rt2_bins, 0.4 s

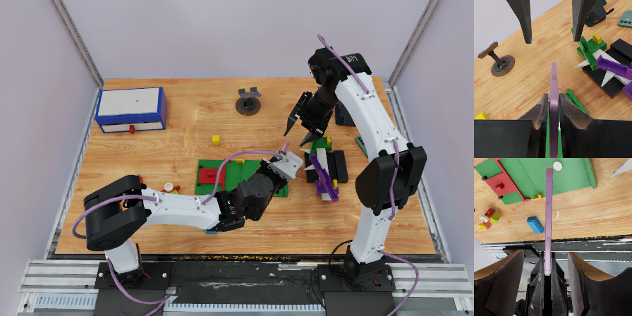R 317 -137 233, 7 31 -95, -48 -82 -31, 45. L 259 -96 205, 87 -49 -10, -49 -81 -31, 8. Camera -196 -4 958, 52 2 -85, 1 -100 -2

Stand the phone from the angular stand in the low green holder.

0 129 135 109 131 129 127 130 128 128 128 128 128 128 255
